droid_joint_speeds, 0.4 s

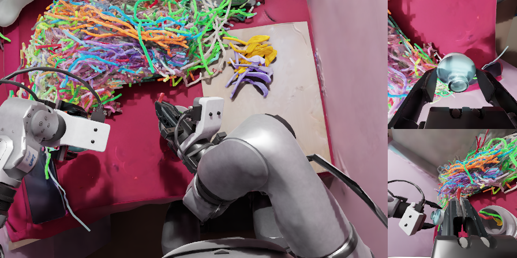R joints -126 1 119 -24 -91 -70 75, 280 81 179, 80 54 -26, 16 -62 -77, 4. L joints -101 92 -101 -7 -11 5 -73, 253 257 133, -1 1 -100, -96 29 1, 67. Camera 156 -17 718, 14 8 -99, -10 -99 -10

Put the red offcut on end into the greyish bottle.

[0.27, 0.13, 0.21, 0.11, -0.14, 0.06, 0.10, 0.99, 0.00, 0.00, 0.00, 0.00, 0.00, 0.00, 0.00, 0.31]
